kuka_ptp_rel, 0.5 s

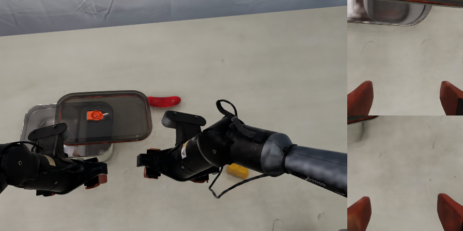R joints 47 92 -51 23 33 35, 210 -13 102, 13 40 -91, -6 -91 -41, 70. L joints -24 76 -39 -20 45 -9, 213 151 103, 16 -31 -94, -3 -95 31, 70. Camera -12 -3 729, 49 -6 -87, -12 -99 0

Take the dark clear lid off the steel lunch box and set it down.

R: PTP_REL {A1 -11.46, A2 19.12, A3 -29.13, A4 4.98, A5 14.25, A6 -11.63}
R: GRIP(69.6)
L: PTP_REL {A1 10.39, A2 18.27, A3 -25.82, A4 4.17, A5 10.57, A6 3.44}
L: GRIP(69.9)
